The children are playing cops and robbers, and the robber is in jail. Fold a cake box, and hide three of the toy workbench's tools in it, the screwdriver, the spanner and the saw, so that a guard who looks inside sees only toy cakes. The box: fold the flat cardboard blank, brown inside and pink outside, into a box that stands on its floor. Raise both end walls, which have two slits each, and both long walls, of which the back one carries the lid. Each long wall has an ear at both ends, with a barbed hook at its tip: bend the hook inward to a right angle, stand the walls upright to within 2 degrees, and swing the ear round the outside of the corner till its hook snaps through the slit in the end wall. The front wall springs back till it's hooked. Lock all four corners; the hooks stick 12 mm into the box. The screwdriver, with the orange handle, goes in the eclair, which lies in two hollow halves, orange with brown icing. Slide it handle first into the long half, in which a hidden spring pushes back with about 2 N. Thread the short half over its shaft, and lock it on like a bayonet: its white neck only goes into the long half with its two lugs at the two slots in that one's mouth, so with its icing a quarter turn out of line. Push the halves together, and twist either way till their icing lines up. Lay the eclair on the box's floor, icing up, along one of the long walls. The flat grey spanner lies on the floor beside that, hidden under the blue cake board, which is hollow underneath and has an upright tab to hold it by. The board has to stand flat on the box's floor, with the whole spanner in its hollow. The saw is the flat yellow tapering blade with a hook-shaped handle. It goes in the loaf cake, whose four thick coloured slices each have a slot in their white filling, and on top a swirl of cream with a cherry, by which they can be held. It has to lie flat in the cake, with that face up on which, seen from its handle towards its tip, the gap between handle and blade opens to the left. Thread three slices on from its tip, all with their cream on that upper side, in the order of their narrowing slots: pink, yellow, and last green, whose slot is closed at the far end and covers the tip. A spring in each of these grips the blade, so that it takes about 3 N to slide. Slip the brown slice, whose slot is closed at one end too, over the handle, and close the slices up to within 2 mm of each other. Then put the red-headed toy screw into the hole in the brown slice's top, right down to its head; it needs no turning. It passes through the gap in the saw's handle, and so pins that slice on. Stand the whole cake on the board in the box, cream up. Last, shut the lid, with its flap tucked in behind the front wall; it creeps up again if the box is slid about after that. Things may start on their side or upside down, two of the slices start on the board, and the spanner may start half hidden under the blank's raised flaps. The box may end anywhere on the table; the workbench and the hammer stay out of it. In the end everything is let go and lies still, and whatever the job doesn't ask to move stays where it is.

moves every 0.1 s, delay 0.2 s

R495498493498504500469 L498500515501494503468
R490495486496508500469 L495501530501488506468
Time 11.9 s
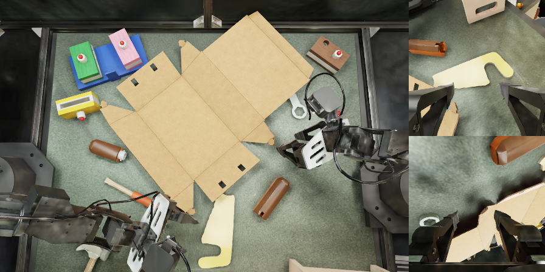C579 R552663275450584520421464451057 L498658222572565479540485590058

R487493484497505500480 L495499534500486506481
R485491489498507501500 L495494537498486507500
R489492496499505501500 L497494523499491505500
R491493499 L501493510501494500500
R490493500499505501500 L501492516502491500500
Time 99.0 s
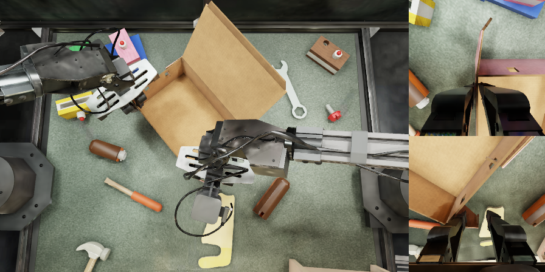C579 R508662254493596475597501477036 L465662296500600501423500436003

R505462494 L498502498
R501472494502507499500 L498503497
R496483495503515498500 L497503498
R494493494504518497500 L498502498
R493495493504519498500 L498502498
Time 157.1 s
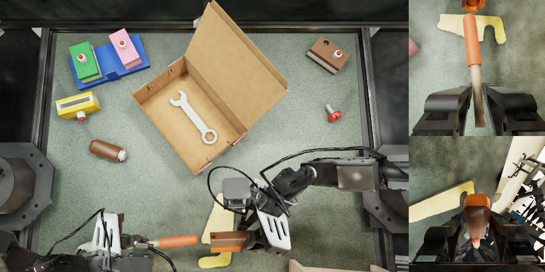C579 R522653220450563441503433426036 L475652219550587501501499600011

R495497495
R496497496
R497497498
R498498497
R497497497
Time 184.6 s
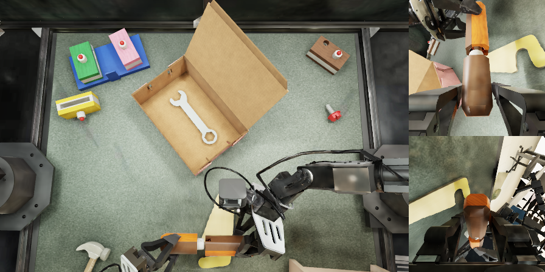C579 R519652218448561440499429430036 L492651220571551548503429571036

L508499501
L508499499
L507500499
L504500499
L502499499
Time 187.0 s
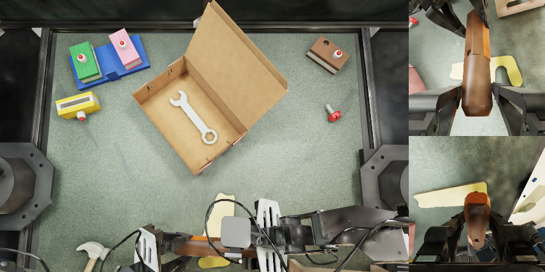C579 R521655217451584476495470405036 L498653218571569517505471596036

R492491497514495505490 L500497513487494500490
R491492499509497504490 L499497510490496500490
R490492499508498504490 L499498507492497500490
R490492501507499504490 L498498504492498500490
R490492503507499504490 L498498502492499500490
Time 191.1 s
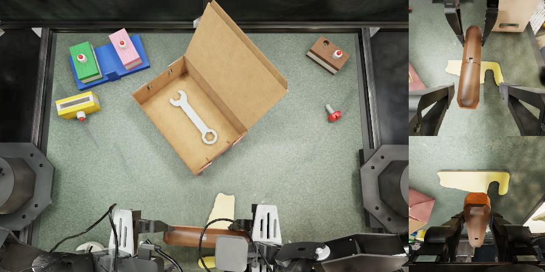C579 R516651225447585503490497401036 L491637220570571499501500600057

R486497542494516502490 L502496496
R485496542494516503490 L502497495
R484495542493516504490 L502497496
R484494541494515504490 L502497496
R484495541494515503490 L502498496
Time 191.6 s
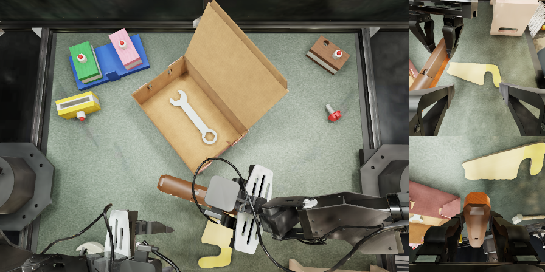C579 R511651245446584509465488407036 L491633220570571499501501600057

R482494541493516503490 L501499498
R484495535494514503490
R484495536494514504490
R482494537494515504490
R484494530495512504490
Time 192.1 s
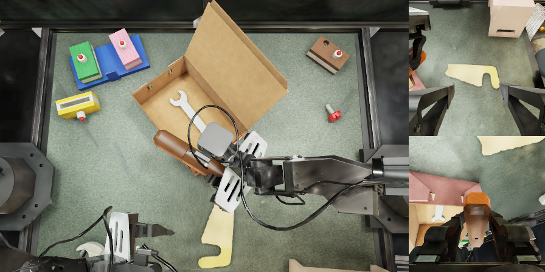C579 R506650261446583513447479418036 L491632219570571498501501600057

R483493531494512504490
R481494534493514503490
R484494526495511503490
R482500525495511503490
R477506522494511503490
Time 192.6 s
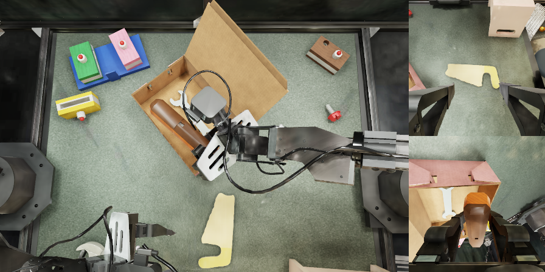C579 R500649273446583515435471430036 L491632219570571498501501600057

R478518515495509503490
R483526509498506503490
R488521503500502502490
R491518500
R492518498
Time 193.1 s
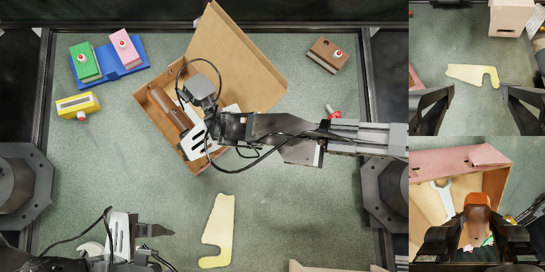C579 R494659279447583517427465442036 L491632219570571498501501600057

R492517497
R494515496
R495512497
R496510497
R498507498
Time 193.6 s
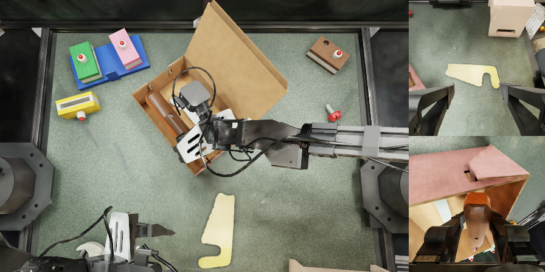C579 R491665279446583517427465441036 L491632219570571498501501600057

R498505497
R499506498
R498507498
R498507498
R498506498
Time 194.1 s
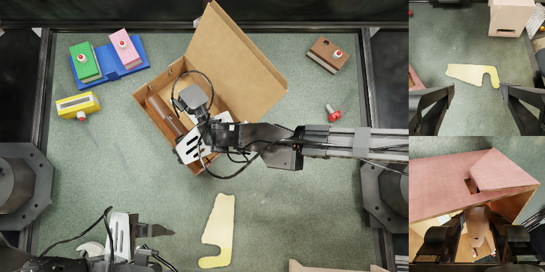C579 R491669279446582517427465441036 L491632219570571498501501600057

R499503498
R500502498
hold
R499500498
hold
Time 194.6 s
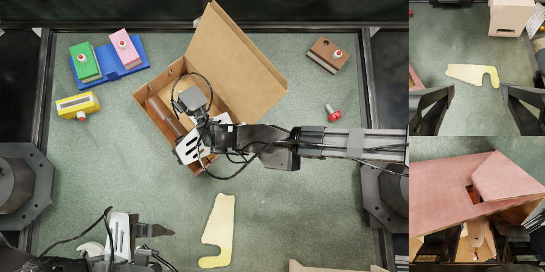C579 R490671278446582517427465441036 L491632219570571498501501600057

hold
R500500498
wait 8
R500499500500501500514 L491504511500492500479
R500499499500501500507 L482509522500484500479
R500500500500500500505 L482509520501487501488
L479510521502487501500
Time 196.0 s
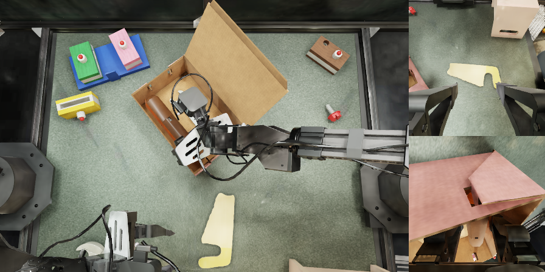C579 R490671278446582518427464442040 L490633222571571502495502600043

R500499500 L475512526501482501500
L479510520502487501500
R507492500 L478510522502486501500
R512483501 L475513528502482501500
R510483502 L479510522502486501500
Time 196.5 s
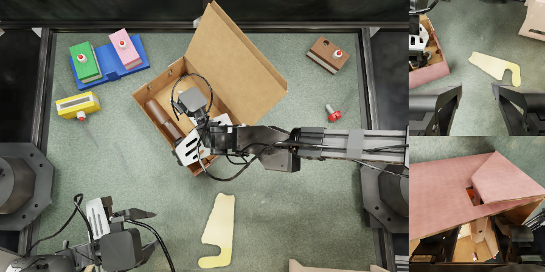C579 R490671278446582517427465441043 L483636231568571518472503596037

R509474508500502501500 L478511523502486501500
R511467514500503501500 L475512526502483500500
R508469514500503501500 L479511522502486501500
R507468513500502501500 L479510523502487501500
R504463510500500501500 L477512526502484501500
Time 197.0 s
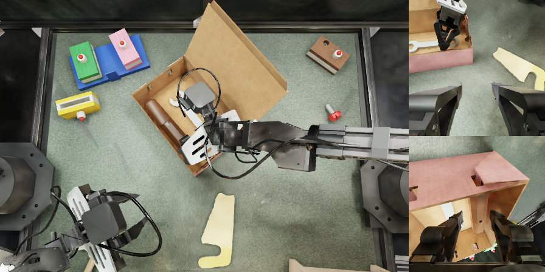C579 R494663279447583518427465441043 L475640240562571534450503586037

R501462508 L478511524502485501500
R510466500501495499500 L477512525502484501500
R521471493501490496500 L475512528502483501500
R520476492501491497500 L478510525502485502500
R526485490501491495500 L477511526502484502500
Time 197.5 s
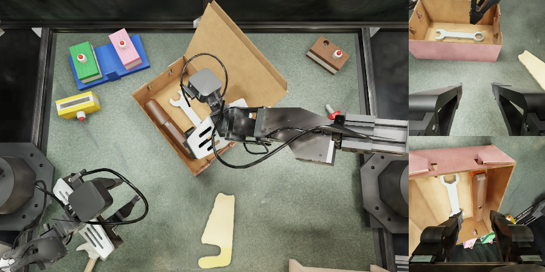C579 R500650279449585515430469435043 L467644250552571547430503572037

R532491485502488493500 L474512529502482501500
R529494487501490494500 L476512527502484502500
R530495484501489493500 L475512527502484502500
R532495481501487492500 L474513529502482502500
R528495482501488493500 L475512527502483502500
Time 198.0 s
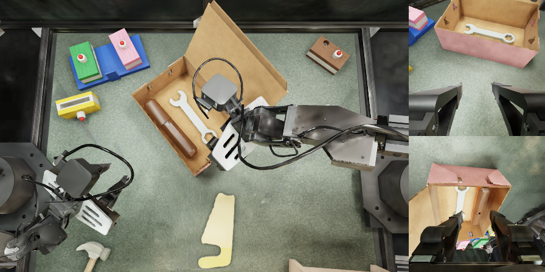C579 R512646274455589509439477424043 L459647259540571557416503555037

R529496482501488493500 L475512528502483502500
R532496480502487492500 L472514529502481503500
R529497482501488493500 L474513526502484503500
R530496481501488493500 L472513527503483504500
R534497482502487492500 L470514528503482503500
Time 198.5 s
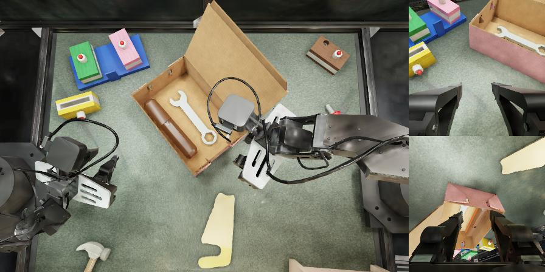C579 R524644266463593504453485413043 L452651268526572564406504534037

R529497484502489493500 L473513525502484503500
R530498484502488492500 L473513525502483503500
R534499483502487491500 L471513528502481503500
R529498486501489492500 L473512525502483504500
R531499485501488492500 L471512525501483504500
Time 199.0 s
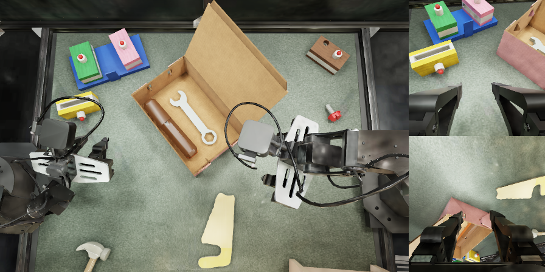C579 R539642258473596501471493405043 L443655279508572569400503508037

R534499484502487491500 L469513526501482503500
R529499486502489492500 L472511523501484503500
R529499486502489492500 L472512522502484504500
R529499487502489491500 L472512521502484503500
R529500486501490491500 L473511521501485503500
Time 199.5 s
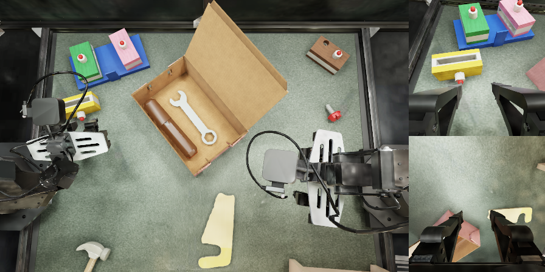C579 R550640252482598500487497401043 L435659288492572569401503487037

R519501491501493494500 L478508514501490504500
R516502494501495495500 L484506507501495504500
R515502494501495495500 L489503502501498503500
R515501494501495495500 L490502502501498503500
R513502494500496495500 L490502501501498503500
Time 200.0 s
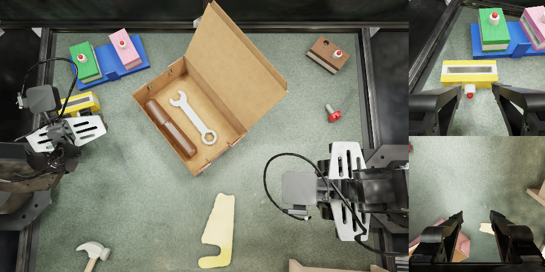C579 R560639248490599500499500400043 L430661294482572567404502472037

R510502496500497495500 L490502501501498503500
R509503497500497495500 L491502501
R509502496501497496500 L494501501
R509502496501497496500 L497501501
R509502496500497496500
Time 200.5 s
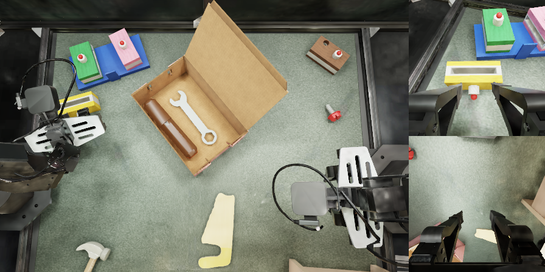C579 R564638246494600501505501400043 L428662294480571568404500471037

R506503498500499497500
R504504499
R502504499
R501503499
R501503499
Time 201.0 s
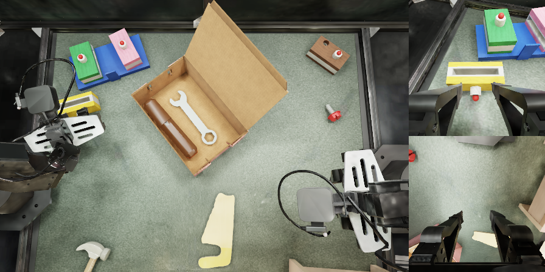C579 R567638245496600501508502400043 L428662294479571568404499471037

R501503500
R501503500
R500502500
hold
hold
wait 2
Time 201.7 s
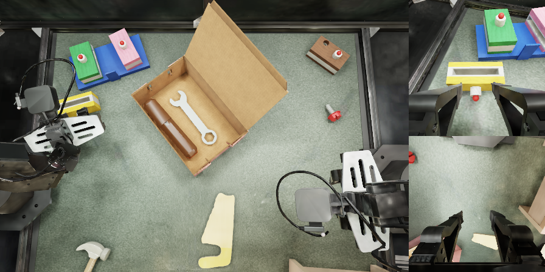C579 R567638245497600501508502400043 L428662294479571568404499471037

L498504500
L497509500
L497515500
L499516500
L500513500
L500511500
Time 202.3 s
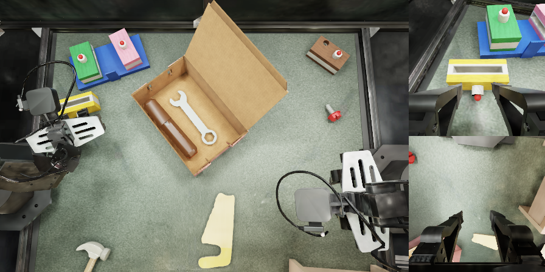C579 R567638245497600501508502400043 L427666294479570568404500470037

L500510500
L500510500
L500508500
L500507500
L499508500
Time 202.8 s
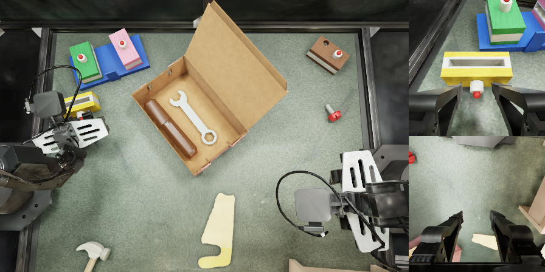C579 R567638245497600501508502400043 L427670294479570568404500471037

L499508500
L499505500
L498503500
hold
hold
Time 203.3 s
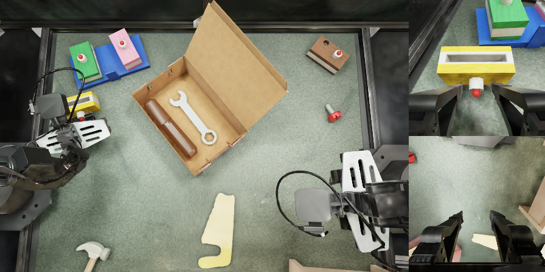C579 R567638245497600501508502400043 L427673294479570568404500471037

hold
L499500499500500501464
L499500499500500501464
L499500499500499501479
L500500500500500500484
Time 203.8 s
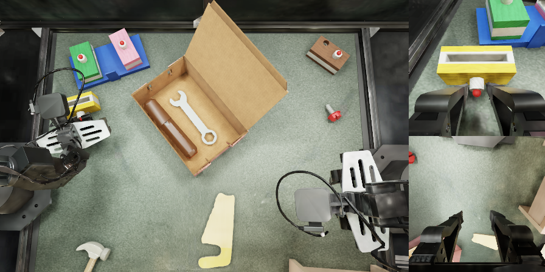C579 R567638245497600501508502400043 L427673294479570568404499471020

L500500500500500500483
L500500500500500500483
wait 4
L501490499
L502480499
L507471494496504502490
L515466489492508504490
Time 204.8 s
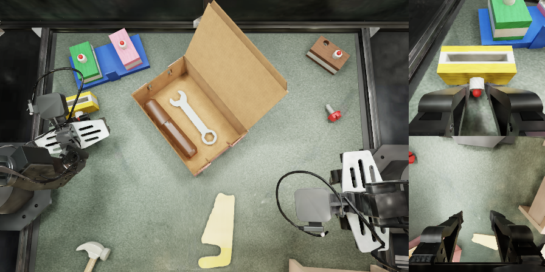C579 R567638245497600501508502400043 L426671294477570567405497470018

L521474485489511505490
L521484482488512506490
L522491481487513507490
L524492481486513507490
L524492481486513507490
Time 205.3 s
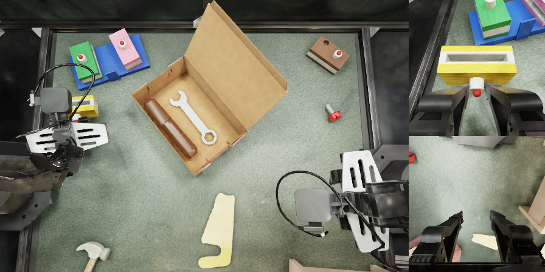C579 R567638245497600501508502400043 L430663289478577560403483486018

L524492481486513507490
L523492480486513508490
L524492481486513508490
L524493480486514508490
L524493480486514508490
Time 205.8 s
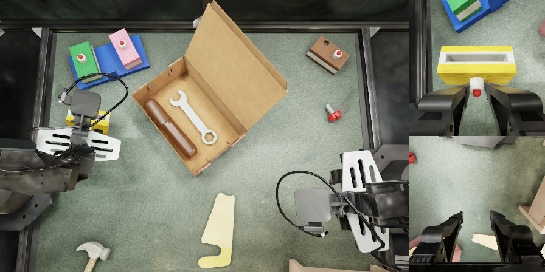C579 R567638245497600501508502400043 L438661280475586545407466514018

L524492480486514507490
L524492480486513507490
L524492479486513507490
L524492479486513508490
L524492479486514508490
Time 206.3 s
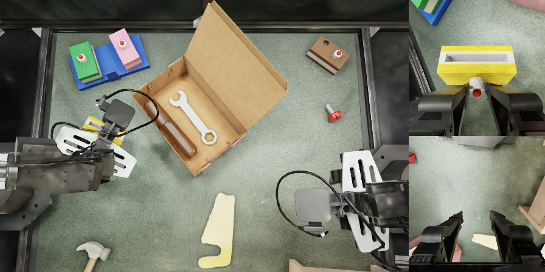C579 R567638245497600501508502400043 L444660272470590532418458539018

L524492479486514507490
L525492479486513507490
L524493479486513507490
L525493479486514507490
L524493479486514507490
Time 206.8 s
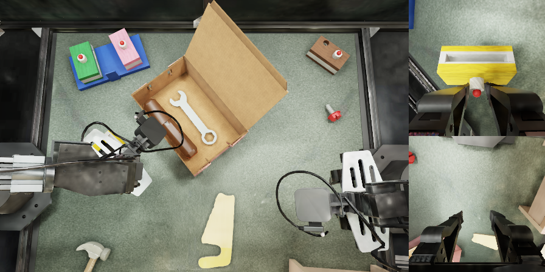C579 R567638245497600501508502400043 L452658262459589518438458567018

L524493479486514507490
L523494479486514507490
L523495478486514507490
L523496478486514507490
L524496478485513507490
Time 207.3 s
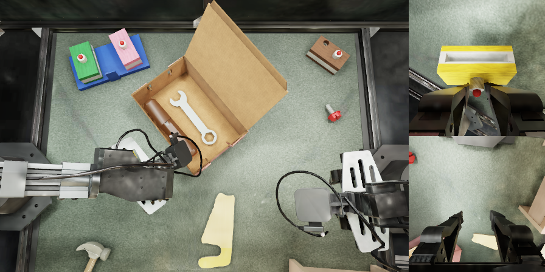C579 R567638245497600501508502400043 L458658255448585509459466585018

L523497478485513507490
L523498479486513507490
L523499480486513507490
L523499479485514507490
L522498480485513507490
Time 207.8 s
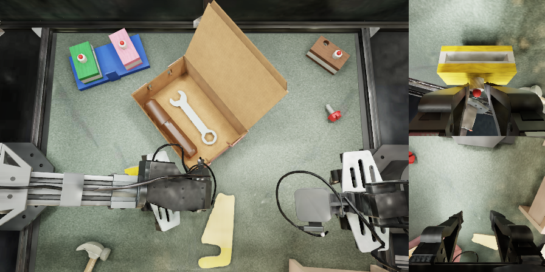C579 R567638245497600501508502400043 L466659246435576502484483597018

L517496486490508503490
L512501490494505500490
L510504493496503498490
L509506494496503498490
L509504494497503498490
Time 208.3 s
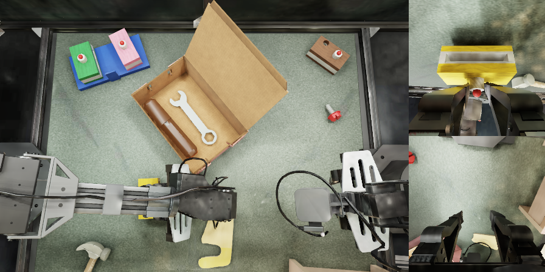C579 R567638245497600501508502400043 L470663241427569501497496600018

L509501494498503497490
L508500495498502496490
L508500495498501496490
L507499496498501496490
L507501496499501496490
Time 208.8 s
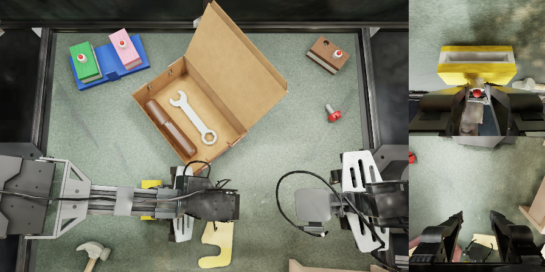C579 R567638245497600501508502400043 L471666240426567501499498600018

L507504496499500496490
L507504496499500496490
L507503496499500496490
L507502495499500495490
L507502495499500495490
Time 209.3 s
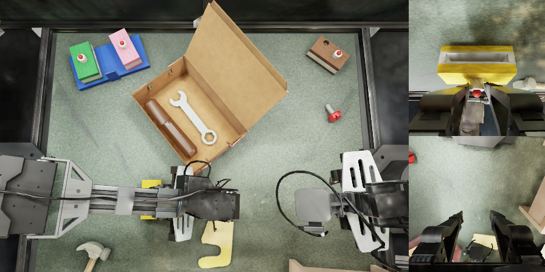C579 R567638245497600501508502400043 L471666241425567501500499600018

L508502495499500495490
L508502495500500495490
L508502495500500495490
L508502495499500495490
L507502495499500495490
L508503495500500495490
L507502495499500495490
L507502496499500495490
L508502495500500495490
L504501497500500498519
L500499500500500500519
L501498500500500499515
L502498497
L502486497
L503473498
L498459516500496493500
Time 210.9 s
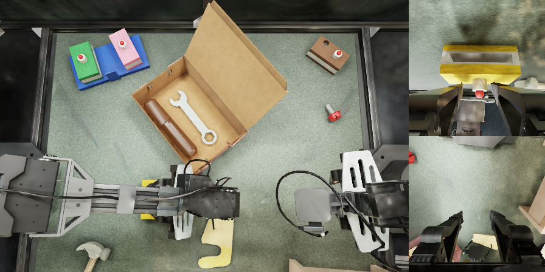C579 R567638245497600501508502400043 L470666242424565501500498600036

L495448533501493487500
L492454542502491482500
L489467543502492482500
L487475537503495483500
L491480526502497486500
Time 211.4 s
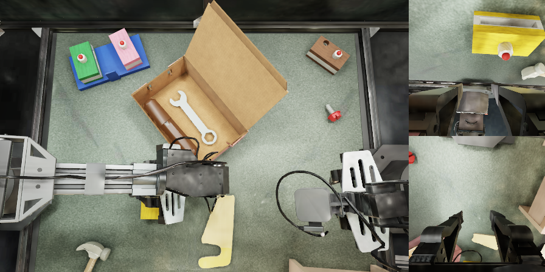C579 R567638245497600501508502400043 L466653254432573496491496599036

L490481525502497486500
L488481529502497485500
L485479534503496483500
L489482527503497486500
L490482527503497486500
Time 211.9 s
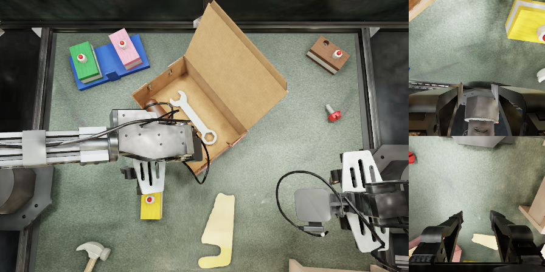C579 R567638245497600501508502400043 L460648265444582496486495599036

L488482529504497485500
L486480534504495483500
L489483528503496486500
L488484527503496487500
L487483529504497486500
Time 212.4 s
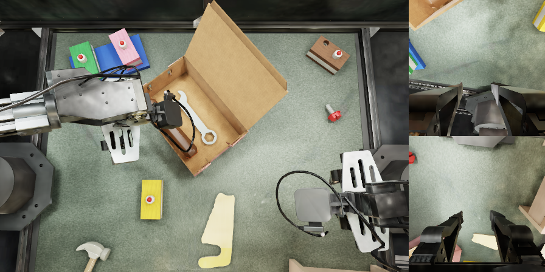C579 R567638245497600501508502400043 L453643277459591496479494598036

L484481535505495484500
L488484528504496487500
L487486529504496486500
L486487531505497484500
L485486535506496483500
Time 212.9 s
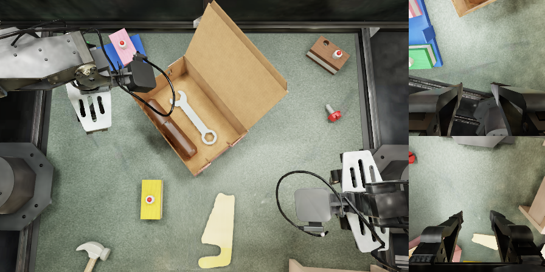C579 R567638245497600501508502400043 L446638289473596498472495596036

L484491537506497481500
L486496537506499479500
L490497530506499483500
L493505528505498484500
L494513528505500483500
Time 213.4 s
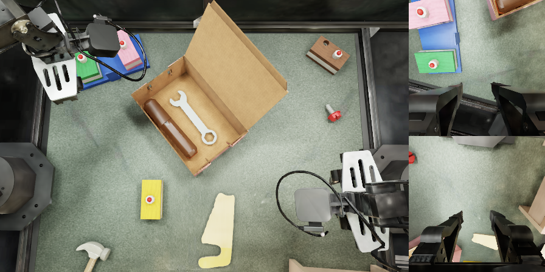C579 R567638245497600501508502400043 L438637304496600503469496595036

L494513528505499485500
L493514529505497486500
L495517527505497486500
L494520527504497487500
L496514520503497490500
